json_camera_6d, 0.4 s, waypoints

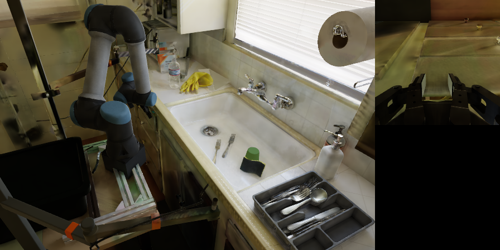R -247 -69 1558, 28 68 68, -45 -53 72, 36. Camera 942, 0 -81 -58
{"arm": {"position": [-0.247, -0.069, 1.558], "rotation": [-0.847, 0.508, -0.154, -0.450, -0.533, 0.716], "gripper": 0.036}}

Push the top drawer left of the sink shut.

{"arm": {"position": [-0.242, -0.070, 1.560], "rotation": [-0.843, 0.519, -0.144, -0.450, -0.533, 0.716], "gripper": 0.036}}
